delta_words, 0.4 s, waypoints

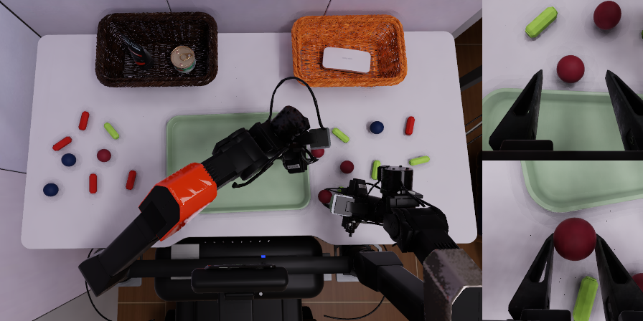R 222 819 31, -65 71 25, 17 -18 97, 35. L 182 792 150, 75 65 9, 8 5 -100, 55. Camera 874, 0 99 15, 100 0 0

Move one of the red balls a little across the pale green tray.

R tipaway 0 close 35 L right 25 down 29 away 2 tipnear 1 cw 1 tipright 1 close 1
